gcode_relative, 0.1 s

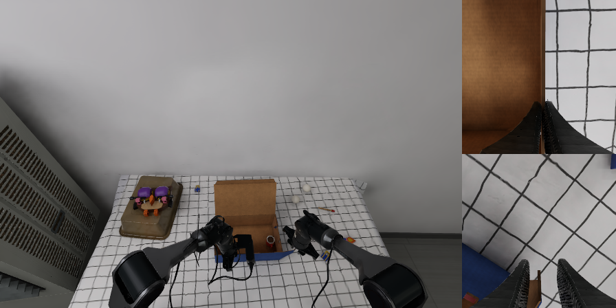R 244 -207 82, 4 -7 -100, -74 -67 2, 22. L 215 45 88, 1 -17 -99, -100 -6 0, 3. Camera -67 48 936, 69 1 -73, 1 -100 0

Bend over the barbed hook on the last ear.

T2 G91 G1 X-0.6 Y0.0 Z0.0 A0.0 B0.0 C0.0 S0.0
